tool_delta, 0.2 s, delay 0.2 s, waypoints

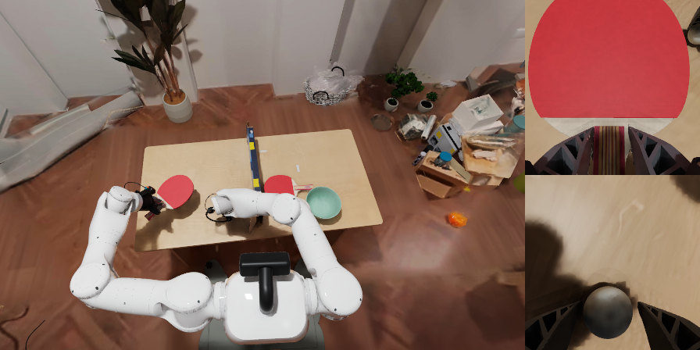R -168 1274 550, -14 94 32, -38 -35 86, 50. L -440 1160 518, 34 86 39, 75 0 -66, 26. Camera 1301, 1 87 50, 100 -1 0

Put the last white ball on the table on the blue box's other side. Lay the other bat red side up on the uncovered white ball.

R501504443500499501501 L501500500500500500474
